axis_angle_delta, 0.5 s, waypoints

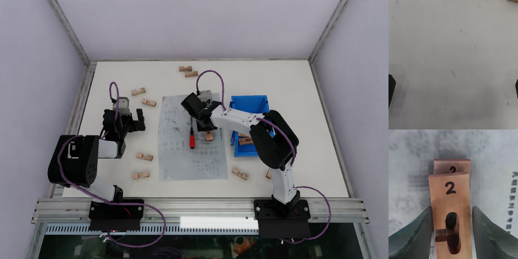R 341 -39 40, 55 -7 -83, 7 -99 13, 29. L 379 286 47, 92 -6 -38, -5 -100 4, 87. Camera -173 1 948, 48 2 -88, 1 -100 -2

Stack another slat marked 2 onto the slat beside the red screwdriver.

right position: 0.8 -0.1 0.5; rotation: -0.03 -0.87 -0.49 3.2; gripper: 0.0
left position: 0.0 0.0 0.0; rotation: -0.60 -0.56 -0.58 0.1
